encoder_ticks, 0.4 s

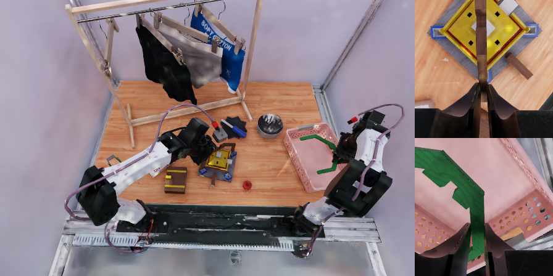R joints -34 88 72 -59 -2 -7, 242 -471 120, 22 -12 -97, -46 -89 1, 14. L joints -44 79 61 -36 7 11, 234 61 140, 33 -50 -80, -84 -54 0, 8. Camera -165 40 956, 51 2 -86, 2 -100 -1
1658,3051,2867,1380,2030,1968,14,1550,2945,2747,1635,2132,2175,8

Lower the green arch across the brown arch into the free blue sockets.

1658,3051,2867,1380,2030,1968,0,1548,2941,2707,1683,2131,2173,0
